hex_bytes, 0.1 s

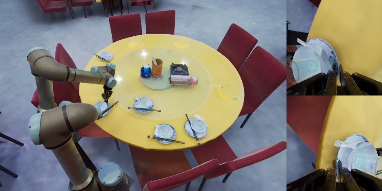R -406 1085 739, 31 86 40, 54 -50 68, 6. L -325 1085 874, -20 87 -45, 36 49 79, 8. Camera 1127, -1 76 65, 100 1 0

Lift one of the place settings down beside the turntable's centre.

8017FA806800800800FF2804805808800800800FFF
